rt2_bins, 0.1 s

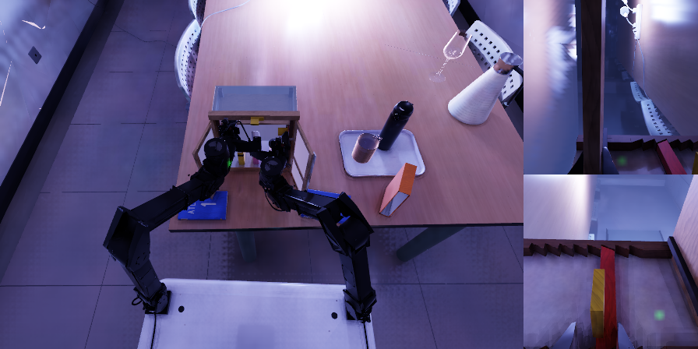R 493 -85 202, 96 -29 1, -1 0 100, 23. L 496 78 281, 99 -16 0, 0 1 -100, 7. Camera -100 -38 962, 51 3 -86, 3 -100 -2

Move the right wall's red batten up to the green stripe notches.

0 116 129 127 127 129 133 186 128 128 128 128 128 128 255
